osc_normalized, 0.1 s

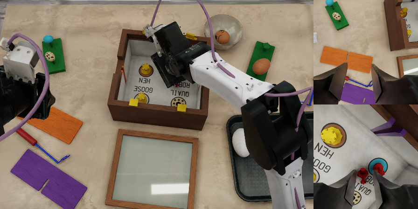R 445 -49 36, 47 18 -87, 51 -85 10, 34. L 309 272 202, 74 -19 -64, -26 -97 -1, 48. Camera 0 2 855, 40 0 -92, -1 -100 0

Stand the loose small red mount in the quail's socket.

[0.008, 0.001, -0.002, 0.008, -0.003, -0.006, 0.29, 0.000, 0.000, 0.000, 0.000, 0.000, 0.000, -0.05]
